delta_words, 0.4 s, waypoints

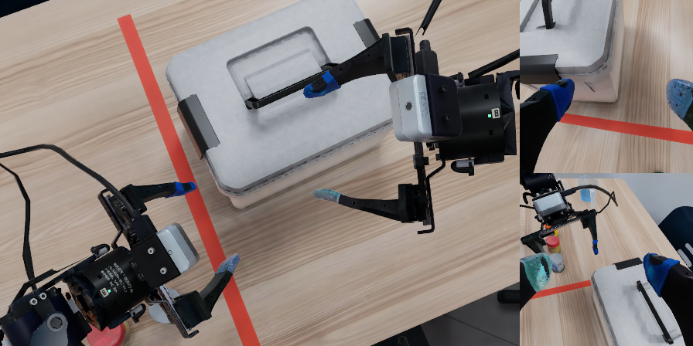R 47 519 170, -95 31 -3, -8 -15 99, 79. L -50 668 128, 72 41 56, 52 22 -82, 81. Camera 817, 0 96 26, 100 0 0

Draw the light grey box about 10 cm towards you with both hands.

R right 49 down 36 away 22 tipaway 3 cw 3 tipright 6 close 18 L left 10 down 5 ccw 4 tipleft 3 close 21
